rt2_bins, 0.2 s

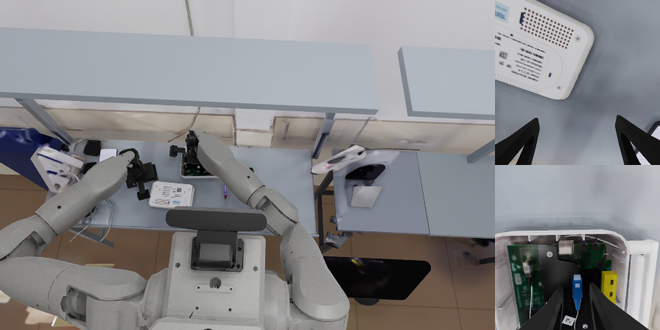R 577 188 33, -1 18 -98, 100 8 1, 26. L 448 364 92, -1 0 -100, -35 93 0, 73. Camera 13 -48 1372, 38 0 -92, 5 -100 2

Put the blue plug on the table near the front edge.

0 129 128 126 129 127 128 226 128 128 128 128 128 128 46
